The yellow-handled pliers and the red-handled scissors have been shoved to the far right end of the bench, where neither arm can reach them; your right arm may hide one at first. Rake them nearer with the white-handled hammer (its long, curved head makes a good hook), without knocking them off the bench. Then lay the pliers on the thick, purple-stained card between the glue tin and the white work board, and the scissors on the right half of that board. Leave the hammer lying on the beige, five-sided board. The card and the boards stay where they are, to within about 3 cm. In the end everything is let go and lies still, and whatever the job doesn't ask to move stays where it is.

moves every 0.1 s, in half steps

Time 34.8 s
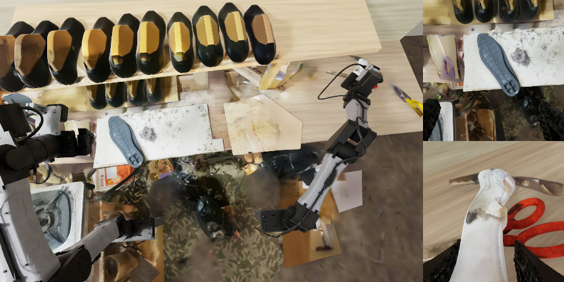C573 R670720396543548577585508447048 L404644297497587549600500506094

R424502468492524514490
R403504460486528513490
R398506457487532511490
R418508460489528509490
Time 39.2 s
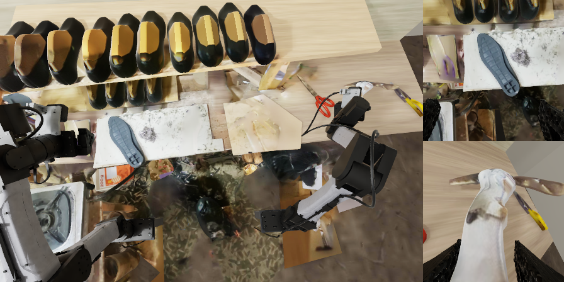C573 R650701353566541563571439465048 L404644297497587549600500506094

R519416507518488488490
R521414508518490486490
R523412508518492486490
R523410508518492486490
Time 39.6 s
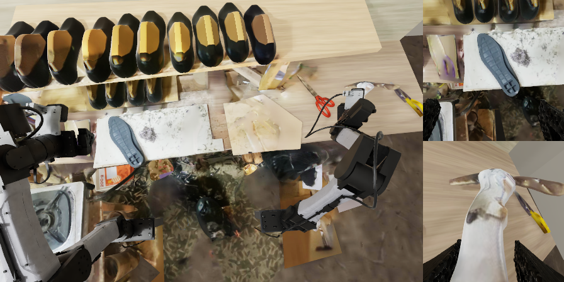C573 R653701352563542565573440468048 L404644297497587549600500506094

R520410510518492486490
R515408513518494486490
R512408516519496485490
R508408517519496485490
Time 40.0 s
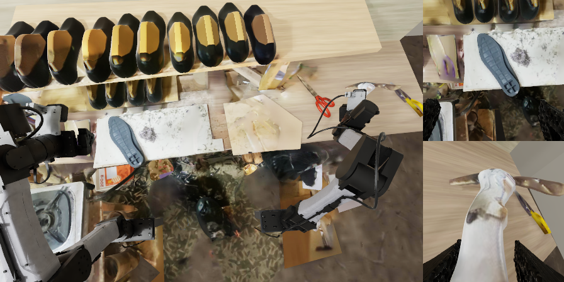C573 R654701351562542566574440470048 L404644297497587549600500506094

R508408517519498485490
R508408515521498485490
R510408515521498485490
R510408515521498485490
R508408515521498485490
R510408515519498485490
R510408515519498485490
R510408515519498485490
R510408515521498485490
R511410513520500487490
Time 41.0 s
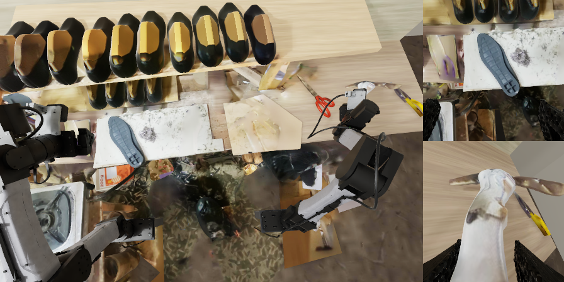C573 R654700352561541567574440470048 L404644297497587549600500506094

R509414513518500486490
R509424511516500488490
R508434508516500488490
R506438508513500489490
